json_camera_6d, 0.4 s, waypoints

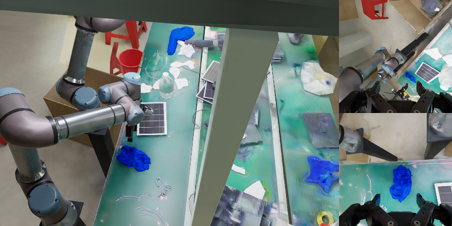R -179 113 1380, -6 86 50, 13 -49 86, 88. L -203 -504 1559, -36 93 -5, 75 32 57, 87. Camera 1320, 0 -61 -79
{"right": {"position": [-0.179, 0.113, 1.380], "rotation": [-0.990, -0.112, 0.082, 0.127, -0.492, 0.861], "gripper": 0.088}, "left": {"position": [-0.203, -0.504, 1.559], "rotation": [-0.549, -0.171, 0.818, 0.753, 0.325, 0.573], "gripper": 0.087}}

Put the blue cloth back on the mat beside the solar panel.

{"done": true}
